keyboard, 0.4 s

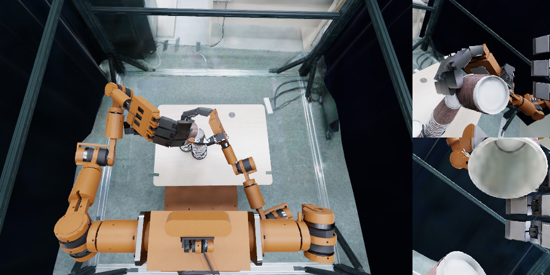R -64 971 349, -87 24 -43, 32 -40 -86, 55, tips -128 -45 139, -172 -124 127, -133 -141 129, -106 -164 118. L -149 883 334, 46 81 36, 85 -51 7, 97, tips -131 48 138, -190 157 120, -165 186 119, -137 210 108. Camera 1463, 1 95 32, 100 -2 0

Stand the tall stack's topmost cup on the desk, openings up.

R> x1 L> a3 r4 s2 x1
